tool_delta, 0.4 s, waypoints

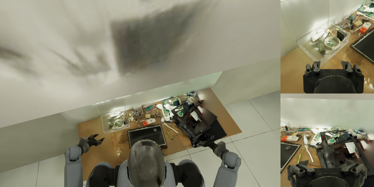R 456 1192 413, -34 57 75, 91 0 41, 102. L -355 1230 423, 36 69 63, 87 -1 -49, 62. Camera 1389, -2 82 57, 100 2 0

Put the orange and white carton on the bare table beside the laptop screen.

L567594617483481523501
